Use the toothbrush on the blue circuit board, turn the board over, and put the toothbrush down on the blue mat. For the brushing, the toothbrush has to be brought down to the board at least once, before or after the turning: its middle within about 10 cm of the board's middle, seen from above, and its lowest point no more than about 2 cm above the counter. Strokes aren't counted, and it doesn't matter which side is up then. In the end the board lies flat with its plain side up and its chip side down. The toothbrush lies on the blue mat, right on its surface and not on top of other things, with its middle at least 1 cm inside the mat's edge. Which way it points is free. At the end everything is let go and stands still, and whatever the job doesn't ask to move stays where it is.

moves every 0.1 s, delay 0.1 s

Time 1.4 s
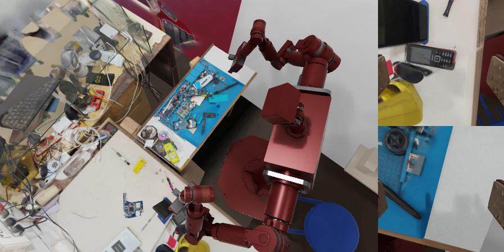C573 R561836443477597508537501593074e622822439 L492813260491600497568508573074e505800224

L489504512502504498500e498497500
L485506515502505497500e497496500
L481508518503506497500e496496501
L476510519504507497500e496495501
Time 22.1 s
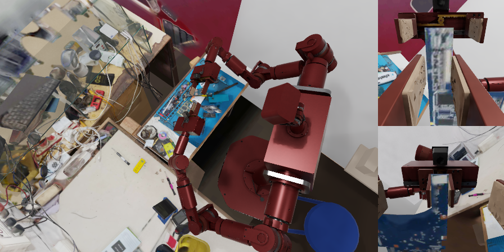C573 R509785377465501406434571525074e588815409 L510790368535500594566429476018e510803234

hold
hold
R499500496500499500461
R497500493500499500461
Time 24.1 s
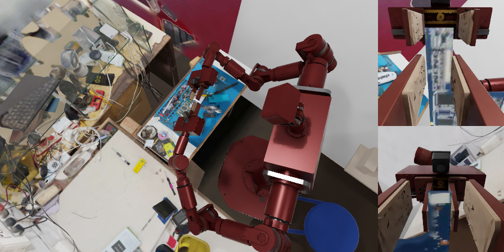C573 R506784370466499406433570524036e587814405 L510790368535500594566429476018e510803234

R499500497e502501504
R500500498
R499500498
R499500498
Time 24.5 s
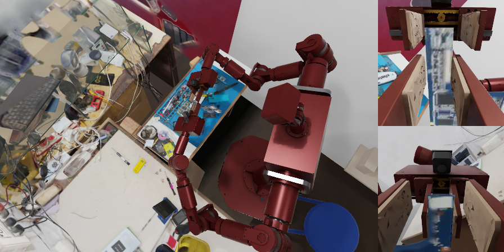C573 R506784368466500406432570524036e587815405 L510790368535500594566429476018e510803234

R500500498
R499501498
hold
hold
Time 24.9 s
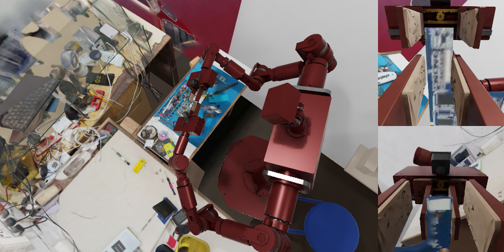C573 R505784368466500406433570524036e587815405 L510790368535500594566429476018e510803234

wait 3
R500499500501500501464
R500499500501500501464
R500500500500500500483
R500500500500500500483
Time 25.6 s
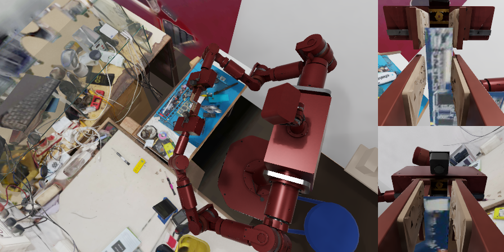C573 R505785368465500406433570525018e587814405 L510790368535500594566429475018e510803234

R500500500500500500483
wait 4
L500500500500500500520
L500500500500500500520
L500500500500500500508
hold
hold
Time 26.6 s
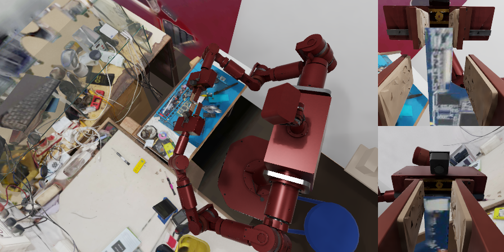C573 R505785368465500406433570525018e587814405 L510790368535500594566429475037e510803232

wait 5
L491500481e501503484
L478500445e503507457
L477501438e504506452
L489502470e503503476
L498501494
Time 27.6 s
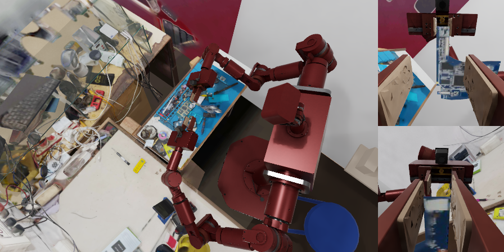C573 R505785368465500406433570525018e587814405 L502790350534500594566429476037e511805220

hold
hold
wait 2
R500503501501500500490e500500501
R501511505505501498490e501501504
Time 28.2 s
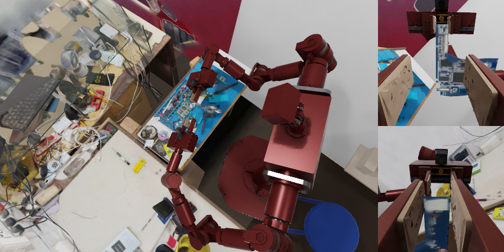C573 R505785368465500406433570525018e587815406 L503790349534500594566429476037e511805219

R501522510510502496490e502501507
R501533517513503495490e503502510
R502542525517504493490e505503513
R505548533520505490490e506503516
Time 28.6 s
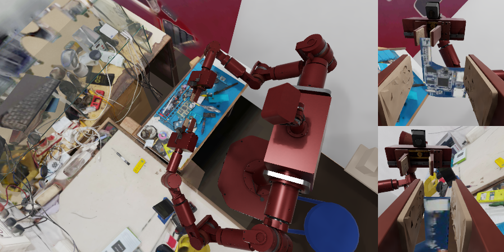C573 R505796373463518409438568538018e588815409 L503790349534500594566429476037e511805219

R508553543522507488490e507503518
R512556552524508486490e508503518
R518556560525509484490e509502520
R524551567524511483490e510502521
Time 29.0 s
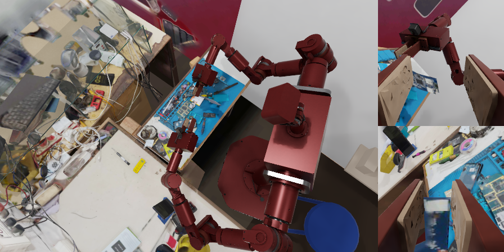C573 R509819393461554426456560567017e591816416 L503790349534500594566429476037e511805219

R529547573524512482490e511501521
R535540576523513481490e510500521
R541531577521515481490e511500521
R544523574520515482490e511500520
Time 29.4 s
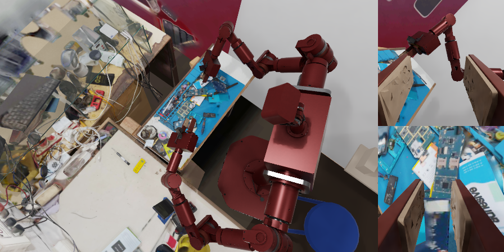C573 R523838425470585458485540591017e595817425 L503790349534500594566429476037e511805219

R546516568518515482490e511499519
R546509561515515484490e510499517
R544503554513515486490e510499515
R539500543511513488490e508499513
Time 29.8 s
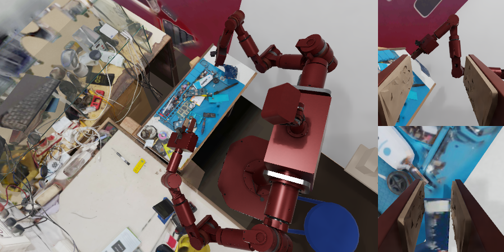C573 R542845453487598486514516598017e600816433 L503790349534500594566429476037e511805219

R533498534509511490490e507499510
R524497523507508493490e505499507
R514498513504505496490e503500504
R505500504e501500502
